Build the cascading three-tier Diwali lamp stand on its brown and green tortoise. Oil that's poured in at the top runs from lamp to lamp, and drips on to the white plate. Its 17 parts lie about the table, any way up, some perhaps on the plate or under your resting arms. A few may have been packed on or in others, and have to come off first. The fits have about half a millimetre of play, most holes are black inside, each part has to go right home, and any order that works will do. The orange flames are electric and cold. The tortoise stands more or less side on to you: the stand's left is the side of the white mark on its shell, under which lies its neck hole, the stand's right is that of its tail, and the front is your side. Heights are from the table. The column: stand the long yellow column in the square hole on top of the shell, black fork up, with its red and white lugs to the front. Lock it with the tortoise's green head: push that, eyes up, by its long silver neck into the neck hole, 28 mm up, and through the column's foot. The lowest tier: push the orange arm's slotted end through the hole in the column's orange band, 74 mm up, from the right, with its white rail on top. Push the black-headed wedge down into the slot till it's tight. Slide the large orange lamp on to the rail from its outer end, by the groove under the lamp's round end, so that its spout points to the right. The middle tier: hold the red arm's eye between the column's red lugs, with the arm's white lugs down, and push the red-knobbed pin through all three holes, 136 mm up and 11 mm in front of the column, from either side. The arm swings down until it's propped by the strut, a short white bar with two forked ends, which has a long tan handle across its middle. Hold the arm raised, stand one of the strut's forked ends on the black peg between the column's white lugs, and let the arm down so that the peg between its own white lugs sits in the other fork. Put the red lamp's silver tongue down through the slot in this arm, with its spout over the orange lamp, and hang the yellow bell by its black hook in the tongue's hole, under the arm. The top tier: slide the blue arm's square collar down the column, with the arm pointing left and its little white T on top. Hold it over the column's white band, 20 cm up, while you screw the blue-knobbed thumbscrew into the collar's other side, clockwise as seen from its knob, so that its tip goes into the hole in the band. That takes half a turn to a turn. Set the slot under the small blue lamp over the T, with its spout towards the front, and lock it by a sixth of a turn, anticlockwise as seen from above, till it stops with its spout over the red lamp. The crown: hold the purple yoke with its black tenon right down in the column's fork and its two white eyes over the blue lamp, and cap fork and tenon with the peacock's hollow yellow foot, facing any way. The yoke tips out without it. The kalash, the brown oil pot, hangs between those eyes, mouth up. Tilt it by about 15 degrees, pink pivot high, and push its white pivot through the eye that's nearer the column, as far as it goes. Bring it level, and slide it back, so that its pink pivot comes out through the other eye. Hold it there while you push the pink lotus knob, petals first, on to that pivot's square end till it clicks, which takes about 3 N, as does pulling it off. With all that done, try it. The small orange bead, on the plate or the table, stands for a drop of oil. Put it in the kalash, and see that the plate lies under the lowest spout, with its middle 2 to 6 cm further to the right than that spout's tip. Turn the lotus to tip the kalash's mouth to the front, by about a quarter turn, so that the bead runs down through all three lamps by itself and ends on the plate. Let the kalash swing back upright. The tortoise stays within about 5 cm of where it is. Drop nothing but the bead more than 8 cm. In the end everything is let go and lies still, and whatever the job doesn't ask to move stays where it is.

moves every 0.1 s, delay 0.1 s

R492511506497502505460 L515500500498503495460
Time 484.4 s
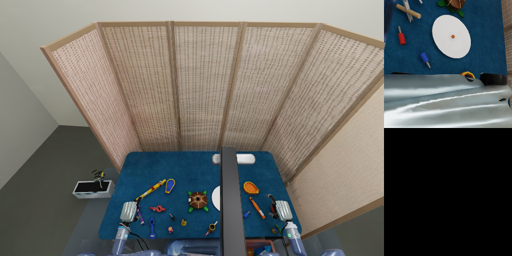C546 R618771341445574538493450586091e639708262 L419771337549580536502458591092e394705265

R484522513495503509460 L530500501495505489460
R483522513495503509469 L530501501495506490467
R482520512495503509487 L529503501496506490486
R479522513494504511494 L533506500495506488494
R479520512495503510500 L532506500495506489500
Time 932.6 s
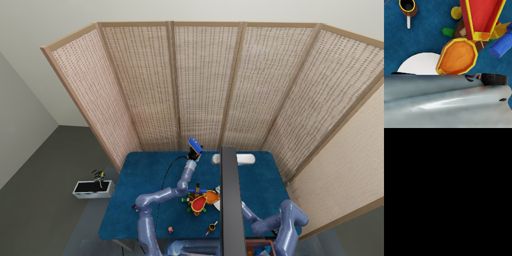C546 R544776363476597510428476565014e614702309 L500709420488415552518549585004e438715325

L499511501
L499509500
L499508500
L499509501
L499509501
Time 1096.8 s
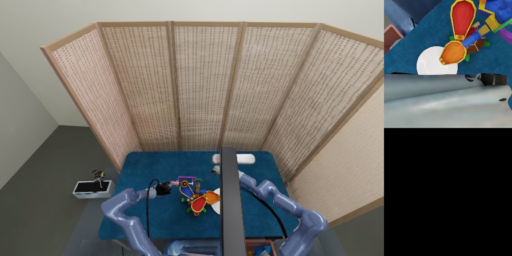C546 R541739373490598482422504563021e612671294 L466757372587465535511583555020e426672311

L499501499508498498490
L499501499509498498490
L499501499509499498490
L499501500509499498490
L500501499510499498490
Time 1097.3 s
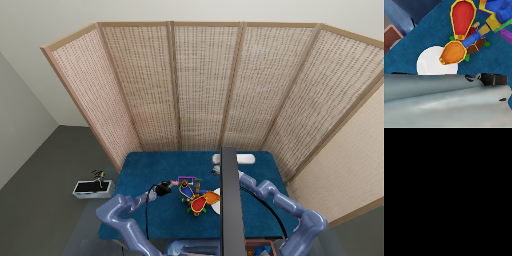C546 R541739373490598482422504563021e612671294 L466757372586459529511572569020e420678310

L500500499511498498490
L500500499511498498490
L500501499512499498490
L500501499513499498490
L500501499513499498490
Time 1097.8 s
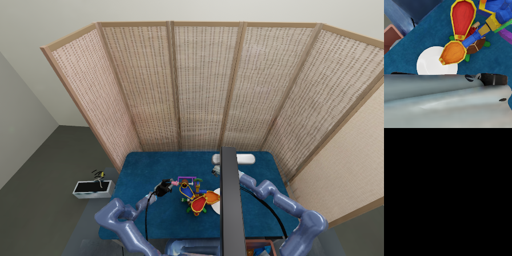C546 R541739373490598482422504563021e612671294 L466757372586453521511557582020e415687309

L500500499512499498490
L500500499513500498490
L500501499513500498490
L501501498513500498490
L501501498513500499490
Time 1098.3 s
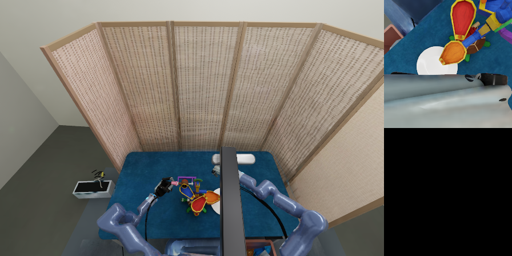C546 R541739373490598482422504563021e612671294 L466757373585448510511536593020e411700309

L501501498514500499490
L501501498514500498490
L501501498513500498490
L501501498513500499490
L501501498512500499490
